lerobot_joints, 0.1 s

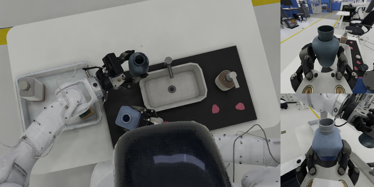R joints -66 -41 9 -116 -68 19 -3, 260 43 189, 53 82 -22, 85 -51 12, 73. L joints 53 -54 -27 -86 55 -23 15, 424 -20 234, 35 -93 -9, -94 -35 -1, 73. Camera 160 20 1348, 15 -2 -99, -16 -99 0
{"right_j1.pos": -66.4, "right_j2.pos": -41.2, "right_j3.pos": 8.6, "right_j4.pos": -116.5, "right_j5.pos": -68.0, "right_j6.pos": 18.6, "right_j7.pos": -3.1, "right_grip.pos": 61, "left_j1.pos": 53.2, "left_j2.pos": -54.0, "left_j3.pos": -27.0, "left_j4.pos": -86.5, "left_j5.pos": 54.8, "left_j6.pos": -23.1, "left_j7.pos": 14.9, "left_grip.pos": 60}

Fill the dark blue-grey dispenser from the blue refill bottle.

{"right_j1.pos": -66.3, "right_j2.pos": -47.7, "right_j3.pos": 9.0, "right_j4.pos": -107.5, "right_j5.pos": -64.8, "right_j6.pos": 14.9, "right_j7.pos": -7.7, "right_grip.pos": 27, "left_j1.pos": 53.2, "left_j2.pos": -54.0, "left_j3.pos": -27.0, "left_j4.pos": -86.5, "left_j5.pos": 54.8, "left_j6.pos": -23.0, "left_j7.pos": 14.9, "left_grip.pos": 27}
